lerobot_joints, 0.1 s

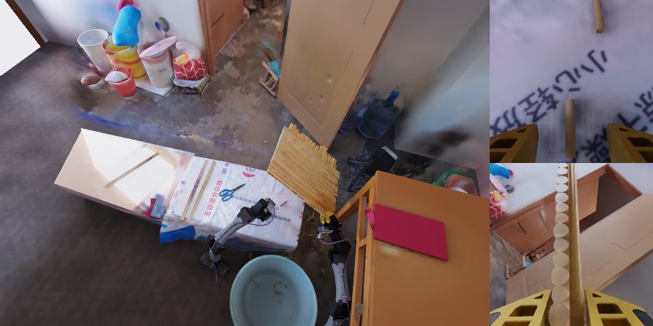R joints 27 117 118 24 -26 -54, 487 -68 520, 52 76 38, 14 -52 84, 17. L joints -22 99 114 -63 1 0, 410 233 330, 62 -26 -74, -38 -92 0, 45. Camera -134 70 1772, 45 28 -85, 52 -85 0
{"right_j1.pos": 27.1, "right_j2.pos": 117.0, "right_j3.pos": 118.4, "right_j4.pos": 23.7, "right_j5.pos": -26.2, "right_j6.pos": -54.0, "right_grip.pos": 19, "left_j1.pos": -21.5, "left_j2.pos": 98.8, "left_j3.pos": 113.9, "left_j4.pos": -62.6, "left_j5.pos": 0.8, "left_j6.pos": 0.4, "left_grip.pos": 48}

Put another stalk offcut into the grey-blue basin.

{"right_j1.pos": 27.1, "right_j2.pos": 117.0, "right_j3.pos": 118.4, "right_j4.pos": 23.7, "right_j5.pos": -26.2, "right_j6.pos": -54.0, "right_grip.pos": 0, "left_j1.pos": -21.7, "left_j2.pos": 97.3, "left_j3.pos": 109.5, "left_j4.pos": -58.1, "left_j5.pos": 0.3, "left_j6.pos": 0.0, "left_grip.pos": 49}
